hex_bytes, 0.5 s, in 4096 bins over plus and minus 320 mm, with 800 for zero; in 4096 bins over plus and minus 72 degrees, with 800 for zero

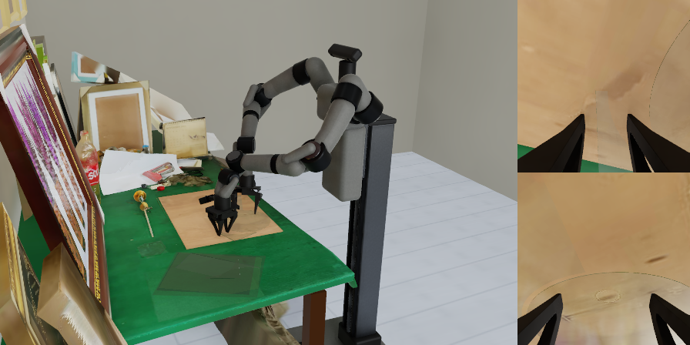R -50 801 1784, -5 97 -25, 99 1 -14, 70. L -123 805 1619, -1 100 0, 74 1 67, 34. Camera 821, 0 34 94, 100 0 0

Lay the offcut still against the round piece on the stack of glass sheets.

7FF8008007FC80D80532E8017FF8008018027FCC7B
